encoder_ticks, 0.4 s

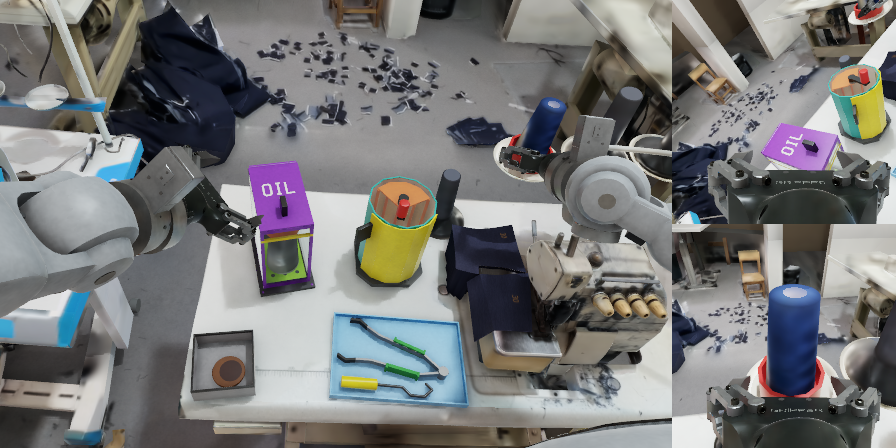R joints -20 45 -31 103 89 -20 64, 655 -239 255, 83 -14 -54, -17 -99 0, 95. L joints -98 -29 167 -123 -71 -4 -3, 499 261 326, 71 -41 -57, -68 -61 -41, 99. Camera 10 200 854, 62 -10 -78, -6 -99 8
1820,2559,1696,3222,3066,1823,2771,95,928,1718,3943,650,1243,2008,2009,99

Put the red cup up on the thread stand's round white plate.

1814,2514,1722,3363,3131,1813,2879,96,928,1718,3943,650,1243,2008,2009,100
